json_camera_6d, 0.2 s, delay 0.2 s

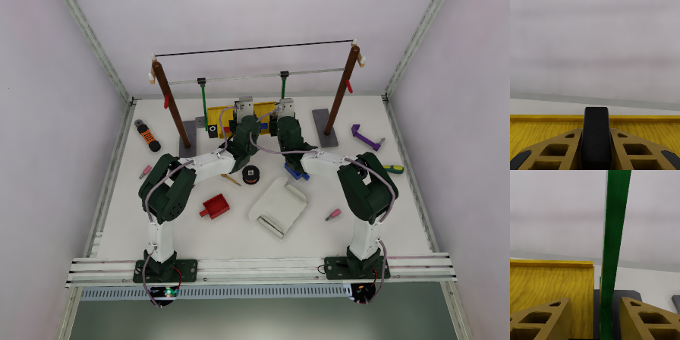R 90 -200 992, -9 -74 66, 99 -11 2, 30. L -41 -206 978, -11 -77 62, 99 -11 5, 16. Camera 950, -1 -50 -87
{"right": {"position": [0.090, -0.200, 0.992], "rotation": [-0.058, -0.662, -0.747, 0.994, -0.108, 0.018], "gripper": 0.030}, "left": {"position": [-0.041, -0.206, 0.978], "rotation": [-0.030, -0.626, -0.780, 0.993, -0.105, 0.046], "gripper": 0.016}}

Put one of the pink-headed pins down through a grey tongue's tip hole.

{"right": {"position": [0.100, -0.179, 0.962], "rotation": [-0.030, -0.640, -0.768, 0.995, -0.095, 0.041], "gripper": 0.030}, "left": {"position": [-0.042, -0.196, 0.990], "rotation": [-0.032, -0.639, -0.769, 0.994, -0.102, 0.043], "gripper": 0.000}}
